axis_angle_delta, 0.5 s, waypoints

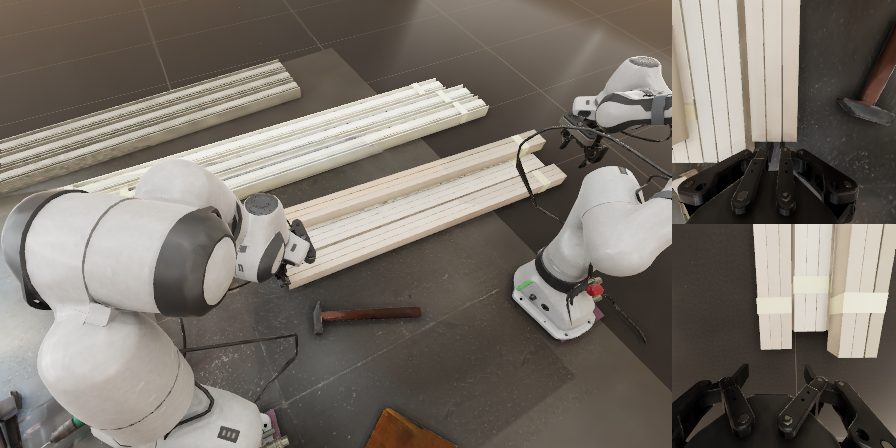R 307 -817 91, 2 -1 -100, 100 -5 2, 88. L 322 211 34, 0 0 -100, -100 2 0, 15. Camera -158 260 979, 51 -23 -83, -42 -91 0

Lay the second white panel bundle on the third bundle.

right position: -0.4 -2.2 0.0; rotation: -0.02 0.81 0.58 0.7; gripper: 8.8
left position: -1.6 -5.0 -0.2; rotation: 0.02 0.60 -0.80 0.8; gripper: 1.4
